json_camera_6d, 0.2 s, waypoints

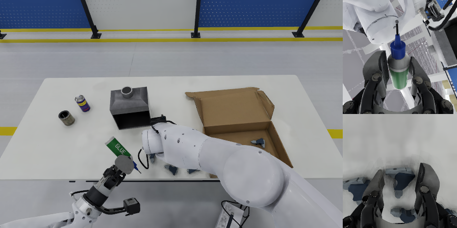R -18 146 829, 6 26 96, 99 -16 -2, 54. L -140 143 589, 58 -73 37, -39 15 91, 34. Camera 774, -2 -58 -81
{"right": {"position": [-0.018, 0.146, 0.829], "rotation": [-0.150, -0.953, 0.264, 0.987, -0.161, -0.022], "gripper": 0.054}, "left": {"position": [-0.140, 0.143, 0.589], "rotation": [0.717, 0.668, 0.197, -0.389, 0.148, 0.909], "gripper": 0.034}}

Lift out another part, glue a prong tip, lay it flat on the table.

{"right": {"position": [-0.018, 0.144, 0.828], "rotation": [-0.150, -0.953, 0.264, 0.987, -0.161, -0.019], "gripper": 0.056}, "left": {"position": [-0.140, 0.143, 0.589], "rotation": [0.718, 0.668, 0.198, -0.389, 0.149, 0.909], "gripper": 0.000}}
